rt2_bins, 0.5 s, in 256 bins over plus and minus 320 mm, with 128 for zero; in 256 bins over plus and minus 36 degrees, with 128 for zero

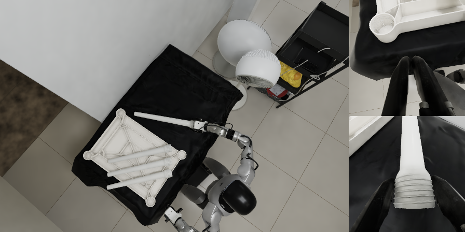R 409 -155 97, 72 37 -59, 58 -79 21, 49. L 143 306 63, 72 5 -69, 4 -100 -3, 0. Camera 279 118 1455, 18 -16 -97, -68 -73 0

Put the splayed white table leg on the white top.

0 137 180 125 130 123 182 227 128 128 128 128 128 128 255
